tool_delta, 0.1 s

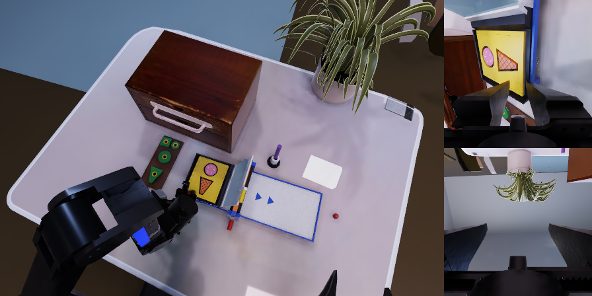R 236 495 -60, 29 18 94, -95 -4 30, 90. L -109 746 153, 24 74 63, -26 67 -69, 26. Camera 803, -2 92 39, 100 2 0

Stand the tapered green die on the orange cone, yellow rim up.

R500500500 L498508498498499499501
